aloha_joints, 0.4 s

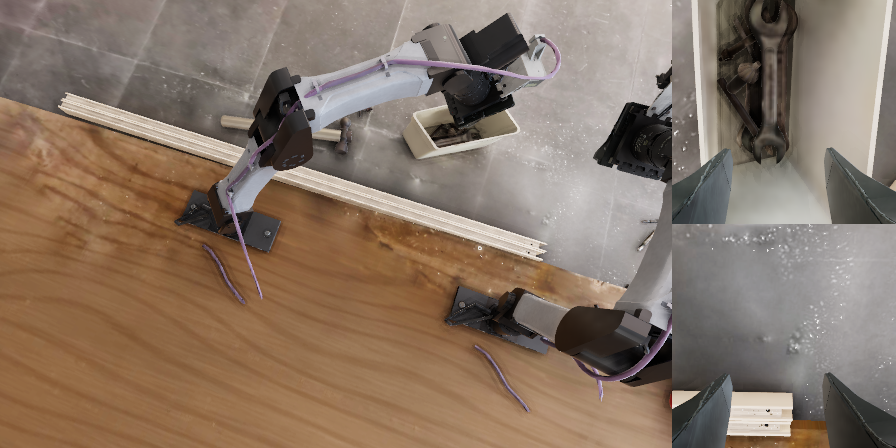R joints -7 79 84 -63 -6 -9, 308 -336 229, 54 3 -84, 6 -100 0, 42. L joints -49 123 122 -54 5 6, 336 -87 169, 31 -48 -82, -83 -56 0, 43. Camera -110 22 920, 20 7 -98, 34 -94 0
[-0.852, 2.147, 2.130, -0.949, 0.081, 0.106, 0.49, -0.124, 1.377, 1.462, -1.092, -0.097, -0.154, 0.48]

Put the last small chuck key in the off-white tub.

[-0.839, 2.150, 2.184, -1.006, 0.093, 0.120, 0.48, -0.124, 1.377, 1.462, -1.092, -0.097, -0.154, 0.48]
